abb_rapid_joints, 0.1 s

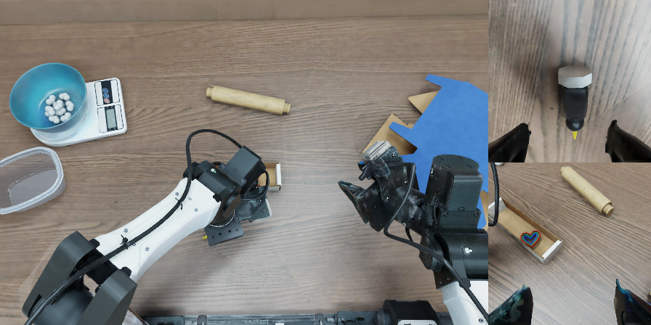R joints 0 48 41 -37 -33 -27, 252 -167 217, 61 53 -58, 65 -76 -2, 49. L joints -40 95 59 -55 0 34, 210 75 65, 0 1 -100, -96 -27 0, 47. Camera 26 22 900, 36 0 -93, -2 -100 -1
T_ROB_R: MoveAbsJ [-0.3,48.1,40.9,-36.8,-32.5,-26.9], vmax, fine, tool0;
T_ROB_R: g_MoveTo 48.8;
T_ROB_L: MoveAbsJ [-39.6,94.9,58.9,-54.8,-0.1,34.2], vmax, fine, tool0;
T_ROB_L: g_MoveTo 46.6;

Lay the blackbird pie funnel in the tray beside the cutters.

T_ROB_R: g_MoveTo 48.9;
T_ROB_L: MoveAbsJ [-39.6,95.1,58.5,-54.5,0.2,34.3], vmax, fine, tool0;
T_ROB_L: g_MoveTo 47.0;
